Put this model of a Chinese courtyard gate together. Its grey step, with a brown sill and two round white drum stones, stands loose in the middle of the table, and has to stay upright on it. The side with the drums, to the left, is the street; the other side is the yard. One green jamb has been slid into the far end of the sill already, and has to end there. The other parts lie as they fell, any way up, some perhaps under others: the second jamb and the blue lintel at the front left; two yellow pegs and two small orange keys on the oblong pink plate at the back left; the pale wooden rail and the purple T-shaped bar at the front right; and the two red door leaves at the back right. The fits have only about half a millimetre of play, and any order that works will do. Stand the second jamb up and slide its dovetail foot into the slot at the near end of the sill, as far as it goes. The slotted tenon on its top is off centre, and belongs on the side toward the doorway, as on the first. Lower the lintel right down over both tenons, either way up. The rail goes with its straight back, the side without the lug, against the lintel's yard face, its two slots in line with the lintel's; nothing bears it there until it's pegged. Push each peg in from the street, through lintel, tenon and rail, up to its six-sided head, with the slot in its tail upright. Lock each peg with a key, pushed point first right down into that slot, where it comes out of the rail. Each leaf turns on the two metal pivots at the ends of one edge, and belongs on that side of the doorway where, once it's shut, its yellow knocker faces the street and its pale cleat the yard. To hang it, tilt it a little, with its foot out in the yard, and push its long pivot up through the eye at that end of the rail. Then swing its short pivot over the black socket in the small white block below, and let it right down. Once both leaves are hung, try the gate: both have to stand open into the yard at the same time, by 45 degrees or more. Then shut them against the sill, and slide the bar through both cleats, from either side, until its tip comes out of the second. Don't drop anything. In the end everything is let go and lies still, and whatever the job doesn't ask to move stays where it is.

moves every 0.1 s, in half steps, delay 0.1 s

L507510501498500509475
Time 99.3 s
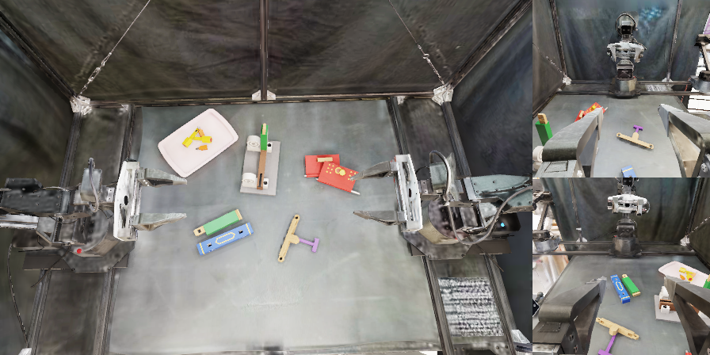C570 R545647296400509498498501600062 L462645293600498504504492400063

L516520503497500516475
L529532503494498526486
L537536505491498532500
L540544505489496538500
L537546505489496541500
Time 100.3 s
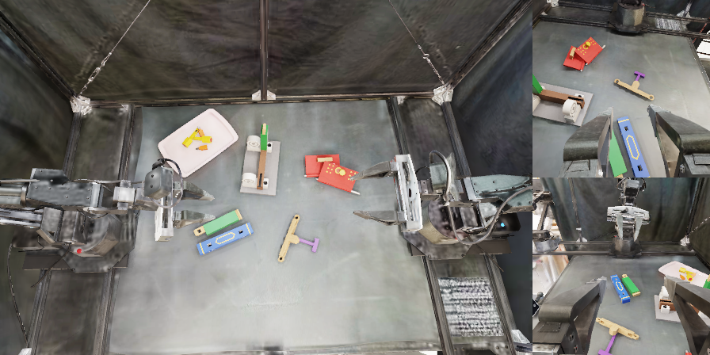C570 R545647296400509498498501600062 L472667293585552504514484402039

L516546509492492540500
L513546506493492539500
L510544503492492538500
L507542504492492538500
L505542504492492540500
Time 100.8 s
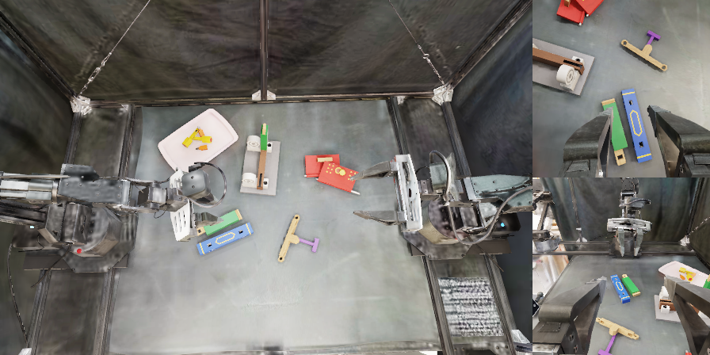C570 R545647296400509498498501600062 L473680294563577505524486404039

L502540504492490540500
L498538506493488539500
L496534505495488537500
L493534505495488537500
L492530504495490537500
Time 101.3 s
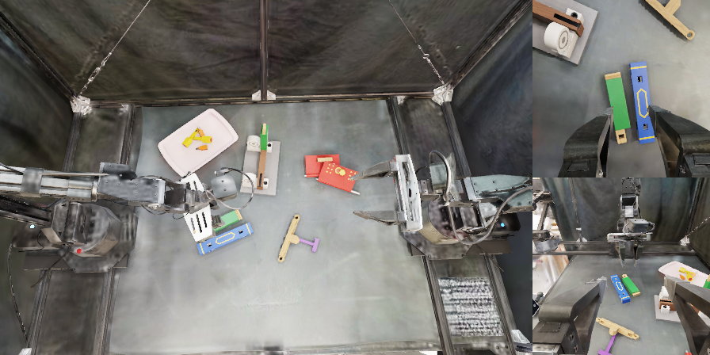C570 R545647296400509498498501600062 L471690294534594504535491407039

L492526504496490533500
L496514505496490523500
L497508503497492519500
L497504503499492517500
L499504502498492514500
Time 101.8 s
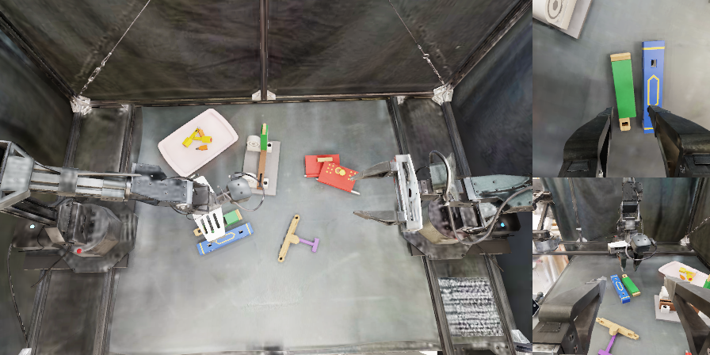C570 R545647296400509498498501600062 L469696295512599503541498409039

L499502502500494513500
L503496503499496507500
L502498501499496510500
L502498501499494510500
L500498503499494510500
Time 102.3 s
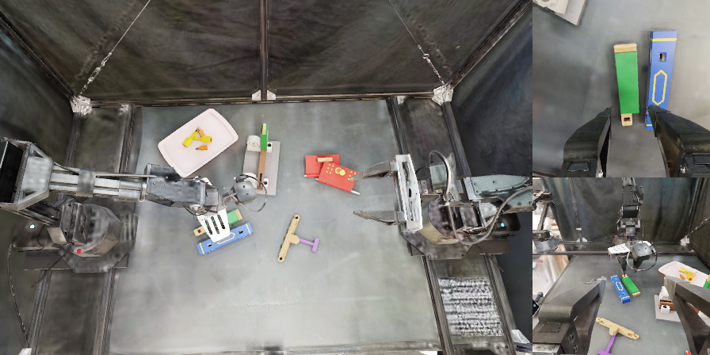C570 R545647296400509498498501600062 L467699294500600502544502410039

L504490501
L506488502
L509486502
L509486502
L509486502
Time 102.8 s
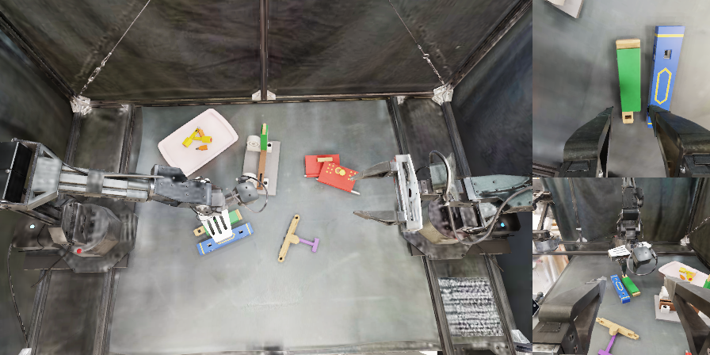C570 R545647296400509498498501600062 L467699295497600502545503411039

L506488502
L503492503
L503492500
L503492500
L503494500
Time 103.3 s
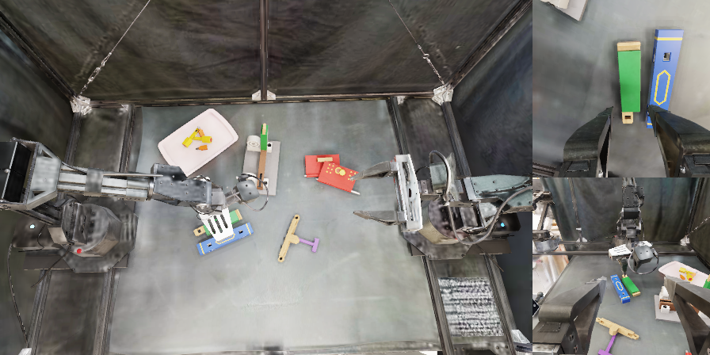C570 R545647296400509498498501600062 L468699295498600502546503411039

hold
hold
hold
L500516497
L500532497
L498548499
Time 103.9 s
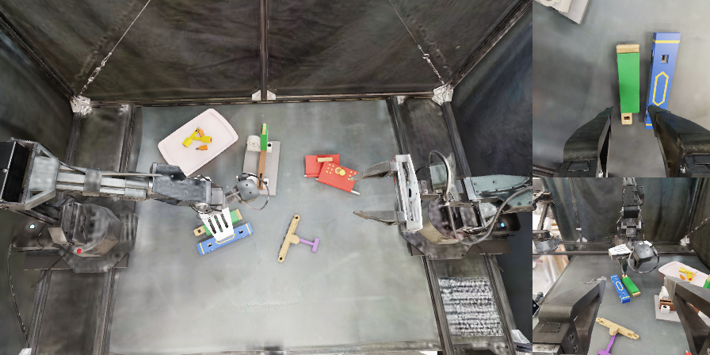C570 R545647296400509498498501600062 L469699295500600502546502411039

L493556496
L490554497
L488544498
L487538500500498506500
L488536498
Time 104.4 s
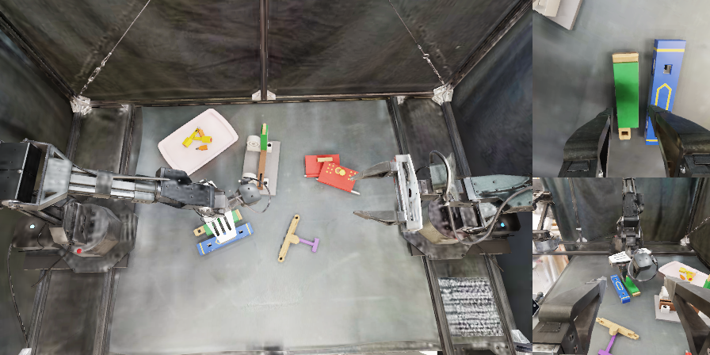C570 R545647296400509498498501600062 L470706295501600502547501412039

L487534500
L484534500500500506500
L486528501
L486530501500500506500
L484532500500502506500
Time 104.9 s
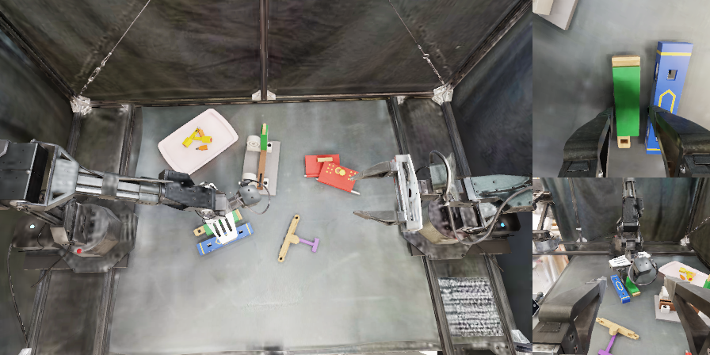C570 R545647296400509498498501600062 L470710295501600502547501412039

L486526498500502506500
L484520500500502506500
L484518500499502507500
L486516498499502507500
L484516500500500506500
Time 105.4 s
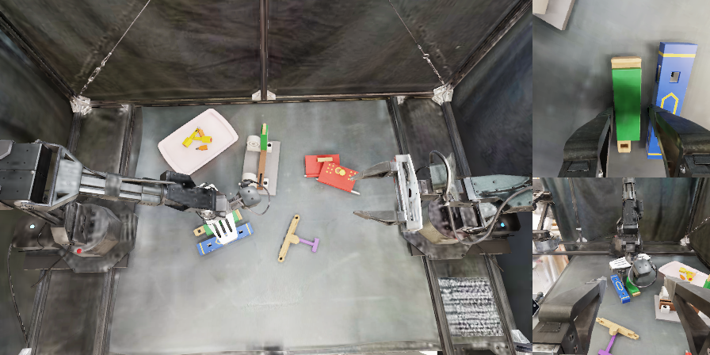C570 R545647296400509498498501600062 L470711295501600502547502412039

L487514500
L490512499
L493508499
L496504499
hold
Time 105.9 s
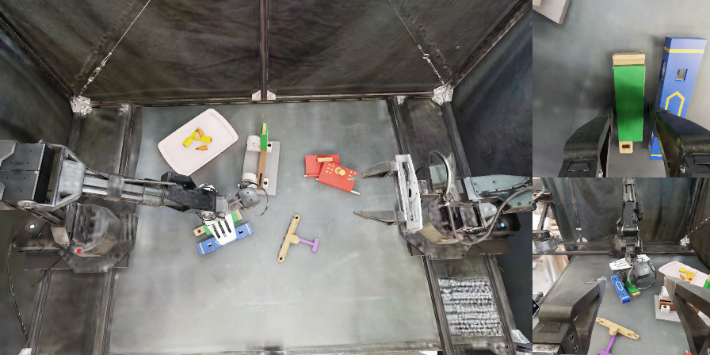C570 R545647296400509498498501600062 L468713295499600502547503412039

hold
hold
L500500500500500500462
L500500500500500500462
L500500500500500500471
L500500500500500500471
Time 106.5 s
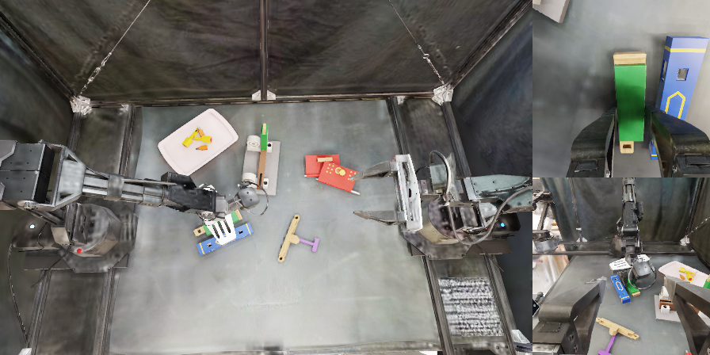C570 R545647296400509498498501600062 L468713295499600502547503412030

L500500500500500500471
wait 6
L501488498
L501476498
L513450490
L530424483
L557410464500502494490
L571408447498504493490
L574438434498504493490
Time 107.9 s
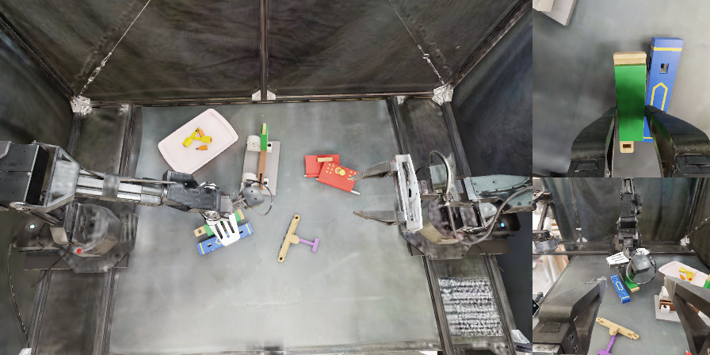C570 R545647296400509498498501600062 L473701291497600503547504412030

L569470430
L556490443
L550514448
L543528455
L538534459
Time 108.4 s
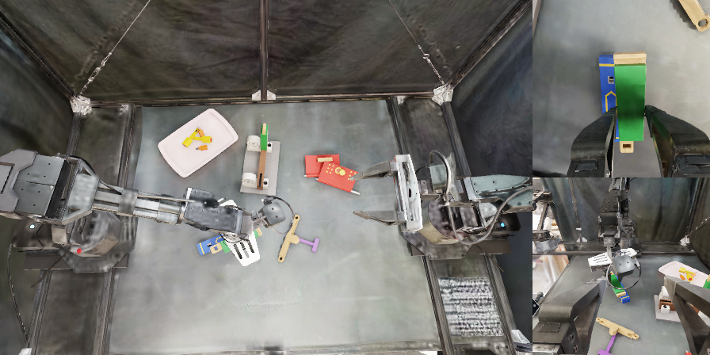C570 R545647296400509498498501600062 L484702279497600502547503412030

L527516471
L521514481
L519516487
L518520489
L515514489
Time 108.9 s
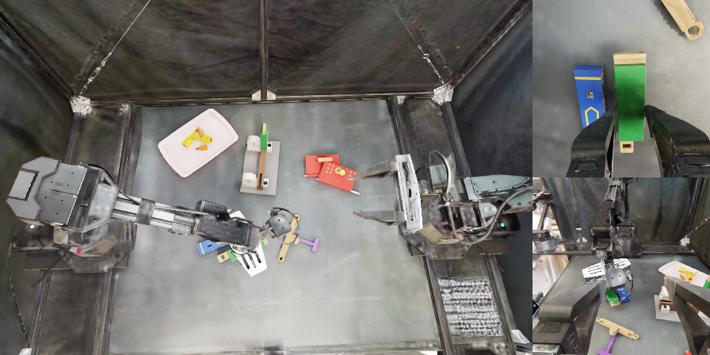C570 R545647296400509498498501600062 L487709276497600502547503412030

L511510491
L508510491
L504510493
L502508494
L502508494
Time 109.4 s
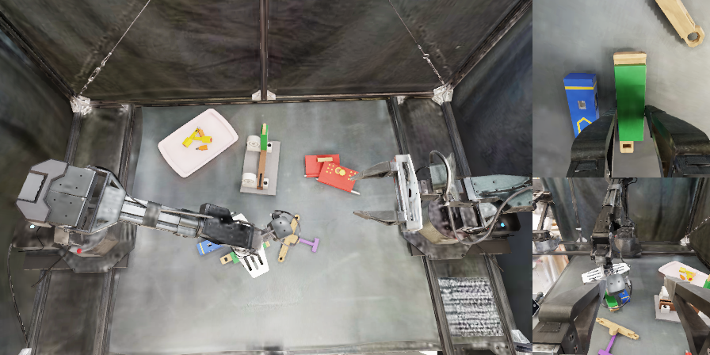C570 R545647296400509498498501600062 L488712276498600502547502412030

L502510494
L502506494
L502500494
L501500496
L502500494
L501500496
L502500494
L501500496
L501500496
L501500496498502499515
L501500496498502499515
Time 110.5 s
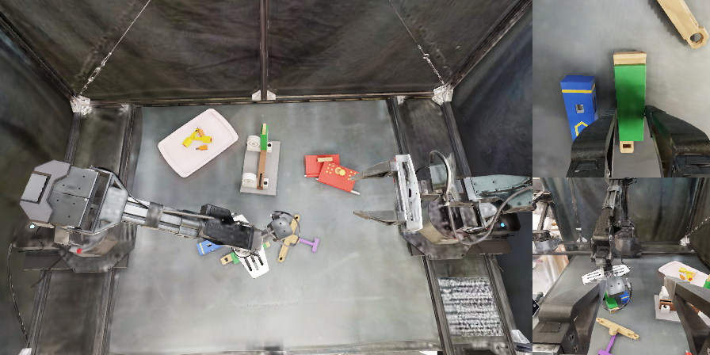C570 R545647296400509498498501600062 L488713275498600502547502412031

L502500494498502499512
L501498496
L500498497
L500498497
hold
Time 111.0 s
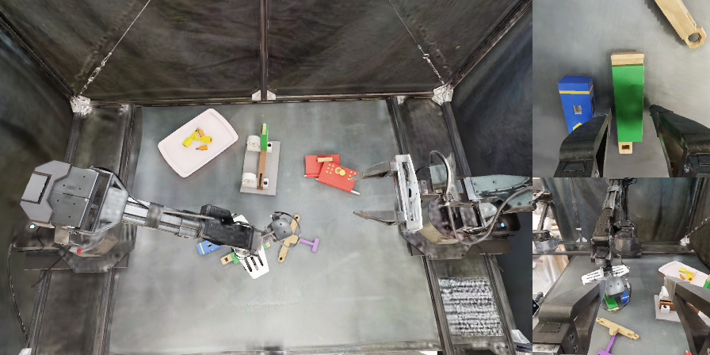C570 R545647296400509498498501600062 L488713275499600501546501411043

L500488500
L500478500
L499454510500500497500
L506428518496500492500
R498500499 L507414535494500482500
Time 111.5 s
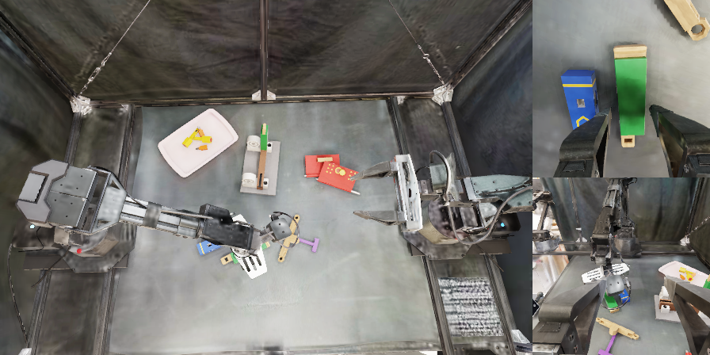C570 R545647296400509498498501600062 L486707276499600500544501410043

R496500499500500497500 L504416551491500477500
R494500498 L499428560491498477500
R481496494502498491492 L493436564494498476500
R470492493503496487492 L487440565495500472500
R461488490504496485495 L483440570496500471500
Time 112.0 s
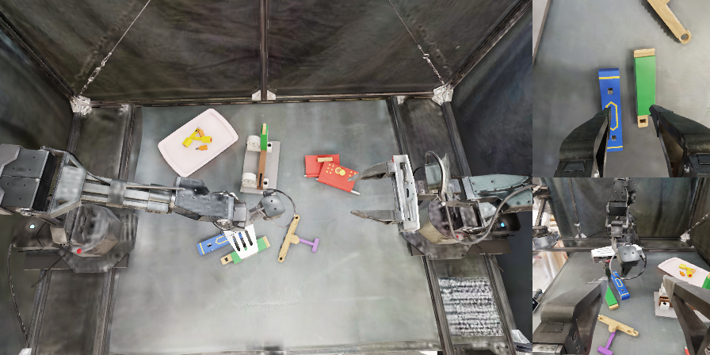C570 R543649296401514498498500600055 L485695286513599496541490409043

R451488487506494481500 L479440571497500469507
R442490485505494475500 L476444571500498469507
R439490482504494474500 L473448566500498469500
R437494481505492473500 L468450565504498467500
R434496478506492474500 L464450567509496468500
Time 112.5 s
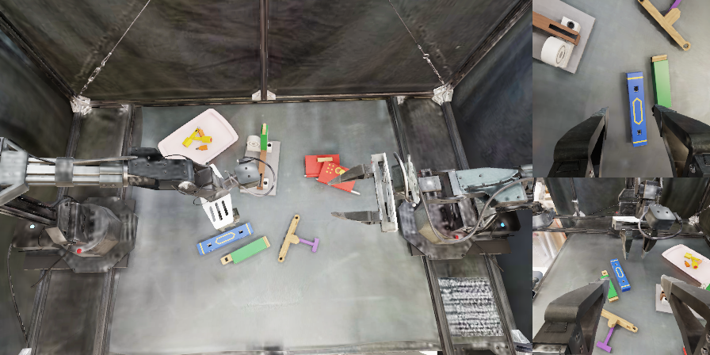C570 R532650294406534496495497600055 L478684300535594495535482408050

R440496481505492475500 L468456562509496471500
R439502479505492473500 L465460560512496471500
R436504477505492473500 L458462562515494470500
R444502479504494477500 L462468554514494475500
R443504478507492477500 L459468554516492475500
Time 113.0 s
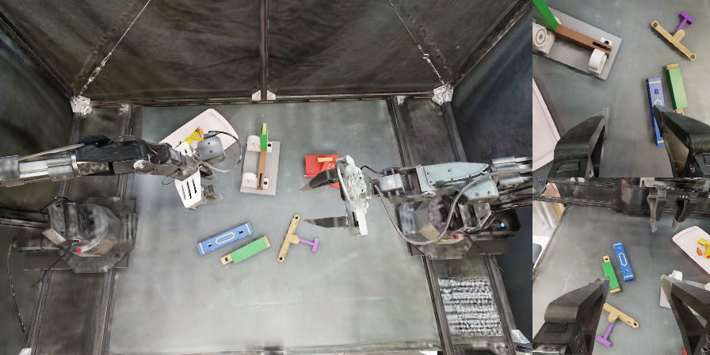C570 R519655292417555494489494599055 L469676311554584504532484406050

R437510475508492472500 L452470556519492474500
R450506479505492478500 L460476547517492477500
R450512476507490477500 L458480546518490479500
R444516476506490474500 L453480546522488480500
R455512475505492478500 L462486539517490486500
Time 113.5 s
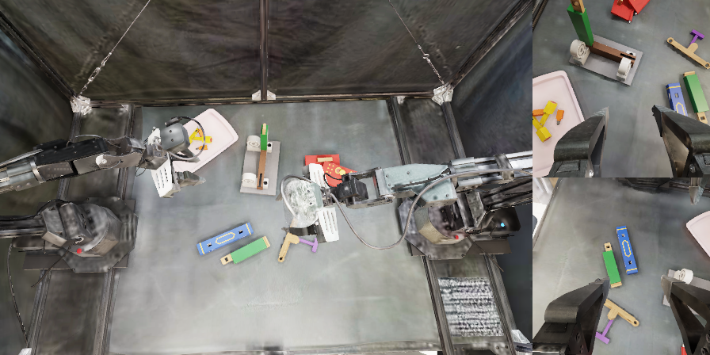C570 R507663289432573494483493598055 L459671320567572519533494406050

R457514474505492478500 L469490534515490489500
R452522473506490474500 L473494529513492490500
R463514476506490481500 L479496524509492492500
R464518477505490478500 L487500518504494495500
R460526474506490474500 L495504512
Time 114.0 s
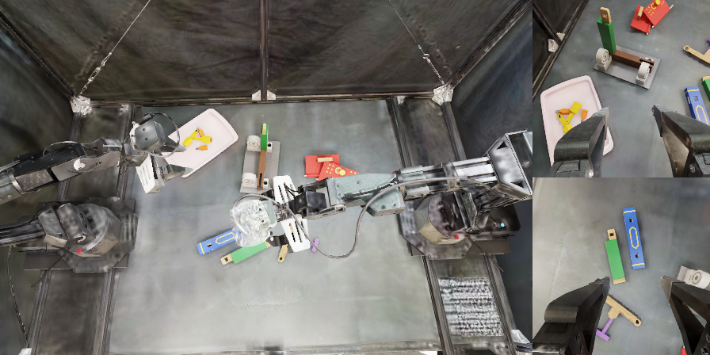C570 R498672286450586494477493597055 L453669324571565528536501407050

R468518476506492481500 L499504510
R471522473506490481500 L501504508
R469528471507488477500 L501504508
R475520476504490480500 L501504508
R481522476504490480500 L501506508
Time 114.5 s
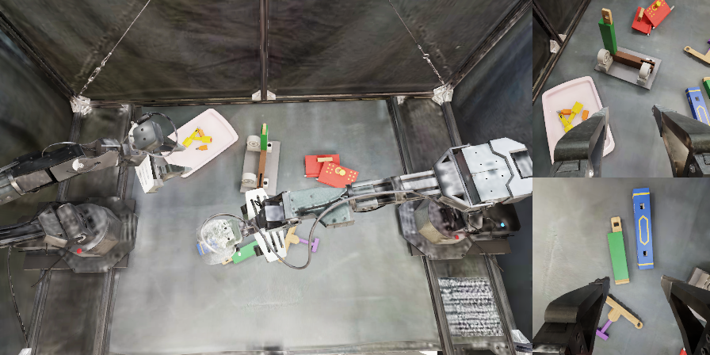C570 R493686282472596497470494595055 L453669324571565528536501407050

R479526475505490478500 L499502507
R482520474506490481500
R488516477504490483500
R491508479502492486500
R491506482502492488500
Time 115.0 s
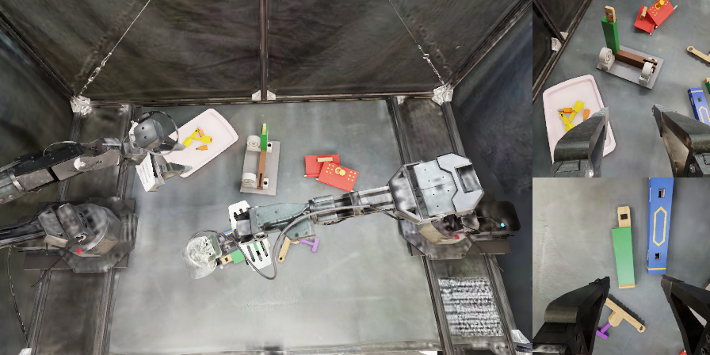C570 R490697280491600500465497594055 L453670325570565528537500407050

R493498481502492491500
R493490481501494496500
R493484481501494498500
R493480484500494500500
R493480486500494500500
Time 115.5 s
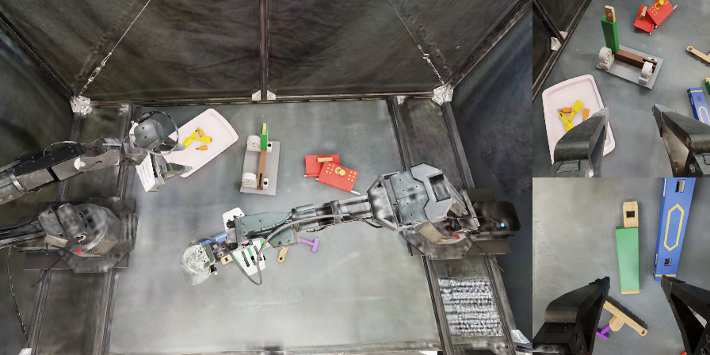C570 R490703279501600501462499593055 L453670325570565528537500407050

R493480486500494500500
R494480485500494500500
R493478484
R494472485
R493466486499496504500
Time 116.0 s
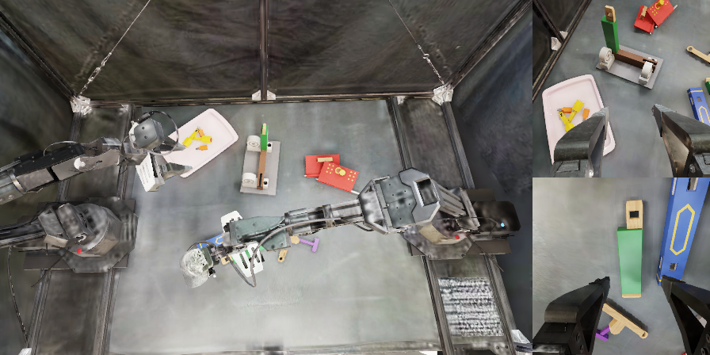C570 R491707278505600502461500592055 L453670325570565528537500407050

R493464486498496506500
R492464488498496506500
R492462488499496507500
R492462488499498507500
R495468488498498506500
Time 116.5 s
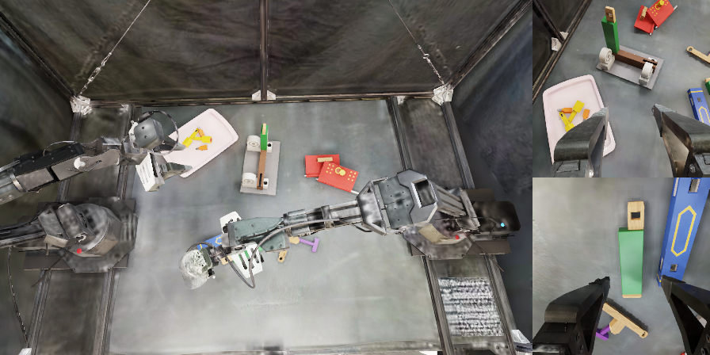C570 R490706278505600502460500592055 L453670325570565528537500407050

R495472493498498506500
R497476497
R497482500
R500494500
hold
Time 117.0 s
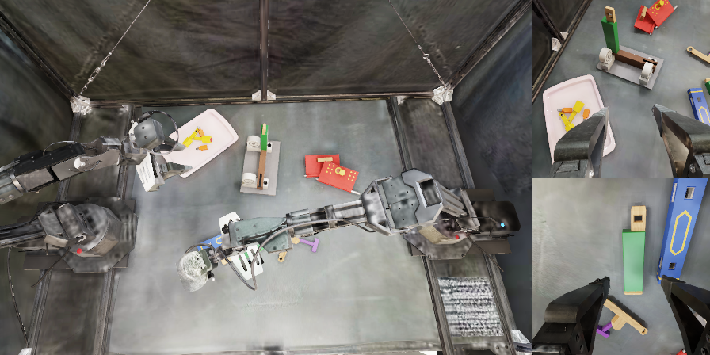C570 R490703277503600502460500592055 L453670325570565528537500407050

hold
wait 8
R500514500500500500488
R500528500502500501488
R500542497500500503493
R501546498
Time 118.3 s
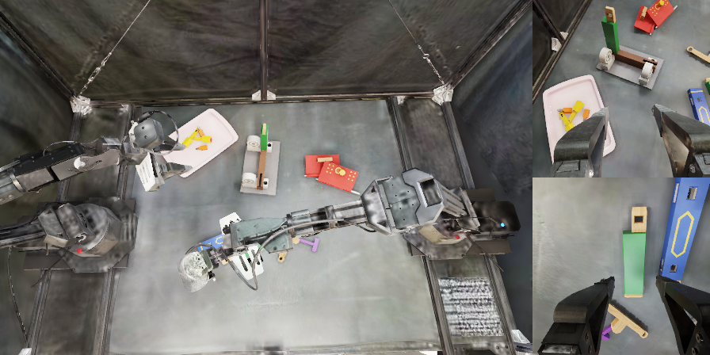C570 R490706277502600501459499591044 L453670325570565528537500407050

R501544498
R501534498
R501532498
R504536498501498498500
R504538498
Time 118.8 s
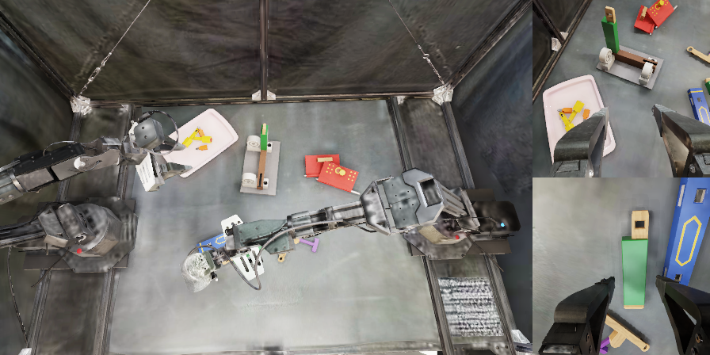C570 R489710276499600501459499591044 L453670325570565528537500407050

R504538498
R504534498
R507536498
R507540498
R504534498
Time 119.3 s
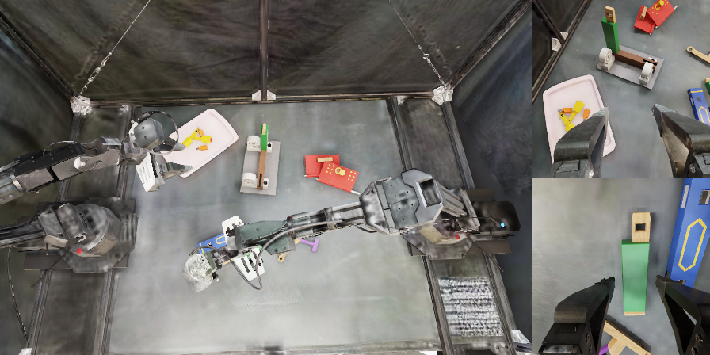C570 R489713276498600501459499591044 L453670325570565528537500407050

R504530498
R507526498
R504524498
R504522498
R504522498
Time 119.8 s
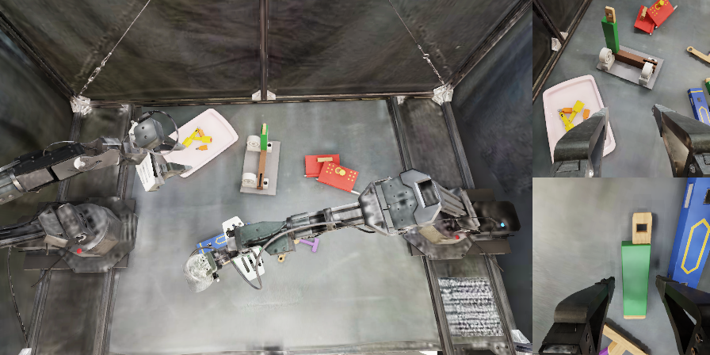C570 R490715276499600501459499591044 L453670325570565528537500407050

R503516497
R503510497
R501506498
hold
hold
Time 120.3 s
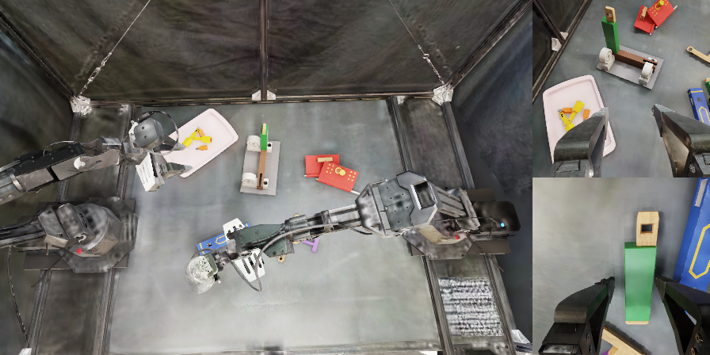C570 R490717276501600502458499591044 L453670325570565528537500407050

hold
hold
R499498502500500500460
R499498502500500500460
R500498500500500500471
R500498500500500500472
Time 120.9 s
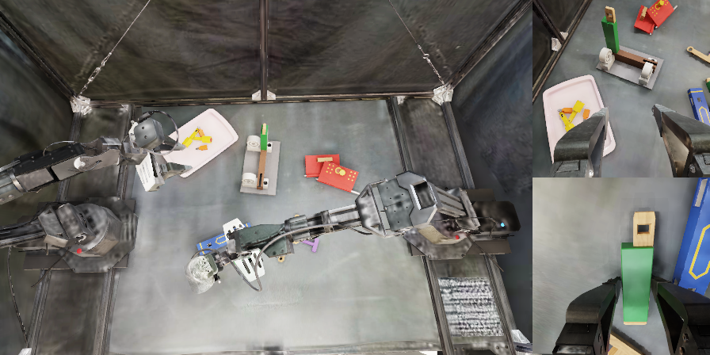C570 R490717276501600502458499591030 L453670325570565528537500407050

R500498500500500500472
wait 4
R499486502
R499474502
R495456506499504507490
R491440513497506513490
R488438524495510527490
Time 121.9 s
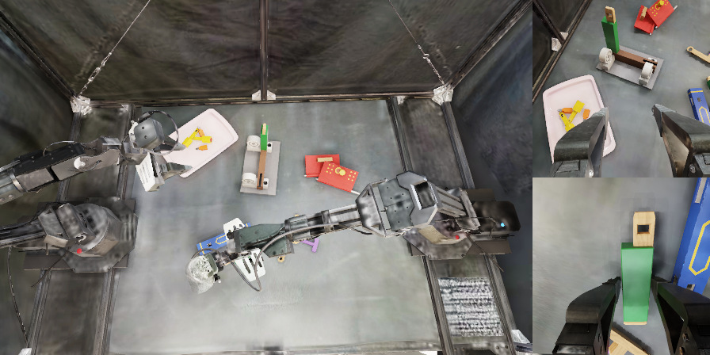C570 R490712276498600501459498591030 L453670325570565528537500407050

R490446533493514536490
R494456545492518543490
R498462548491518545490
R508462546491518545490
R517462545491518545490
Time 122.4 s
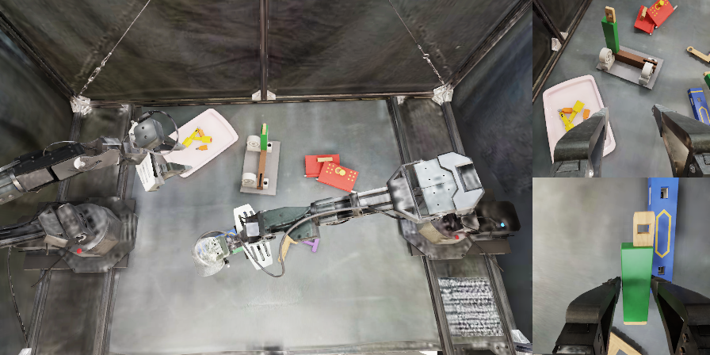C570 R490706283472596498469493595030 L453670325570565528537500407050

R526460543491518545490
R532460543490518546490
R542460543490518546490
R548462543491518545490
R536468541491516545490
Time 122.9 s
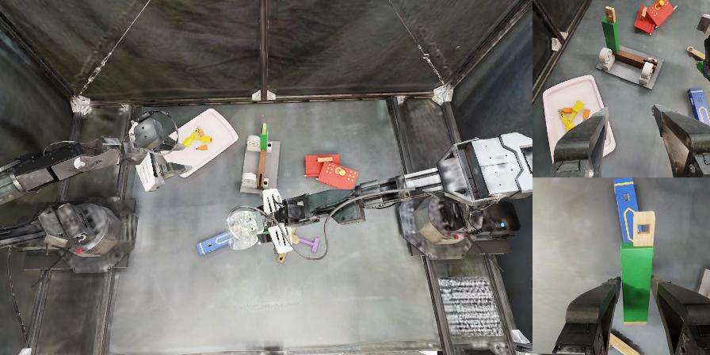C570 R497699291442581497483491598030 L453670325570565528537500407050

R524476539491516545490
R500486540491516545490
R481494541491516545490
R471496541491514545490
R474504540492512543490
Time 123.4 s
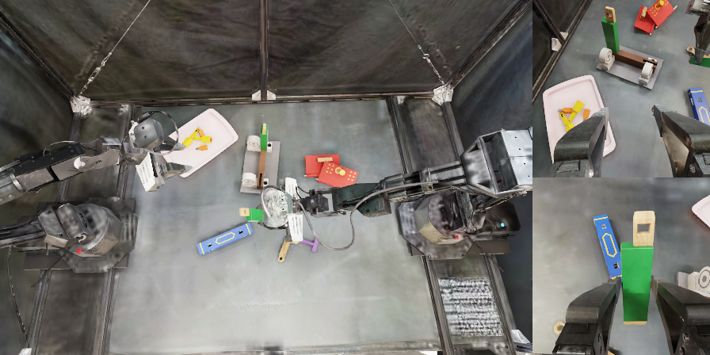C570 R495694298417556500495494600030 L453670325570565528537500407050

R481504541492512543490
R488500542492512543490
R499498541492512540490
R506494542492512540490
R515492541492512540490
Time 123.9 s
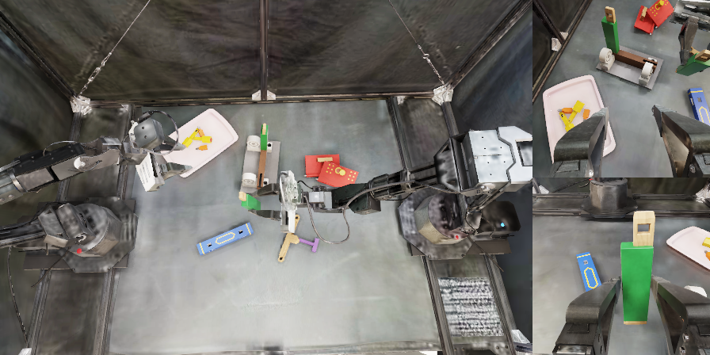C570 R491691306403526505504498600030 L453670325570565528537500407050

R522494542493510539490
R519500530494508526490
R519512527496506515490
R517518523497504510490
R520524522498502509490
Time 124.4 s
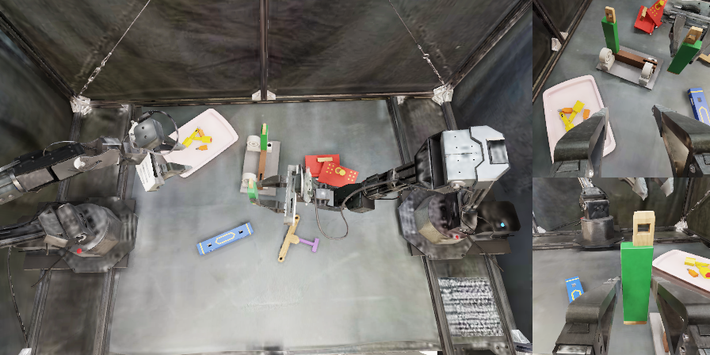C570 R493688312401505509509502600030 L453670325570565528537500407050

R519522521498502506490
R514524517
R512526513
R511526512
R511526515
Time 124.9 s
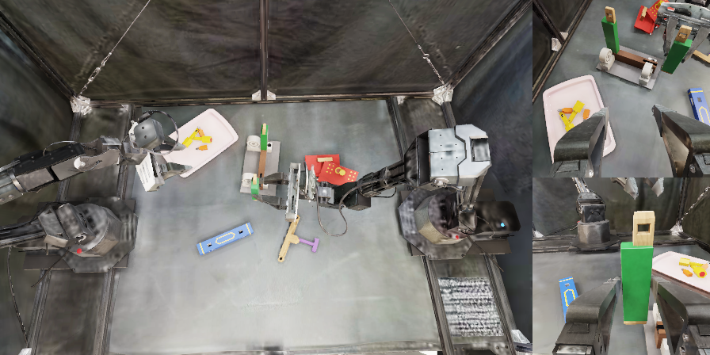C570 R495691315400502510510503599030 L453670325570565528537500407050

R508522512
R508516509
R508514506
R506510505
R508510506
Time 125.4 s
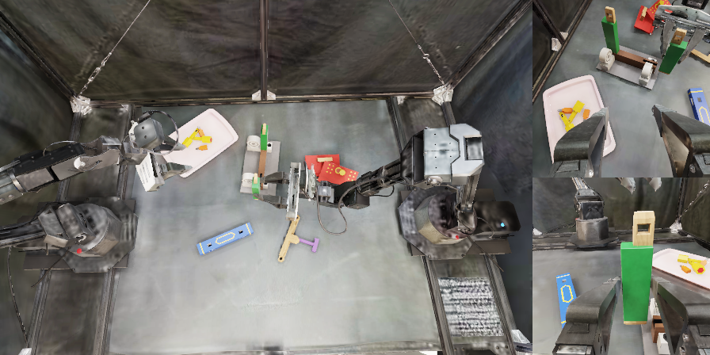C570 R495692315400502510510503599030 L453670325570565528537500407050

R508510506
R507508504
R506508502
R504506501
R503504500
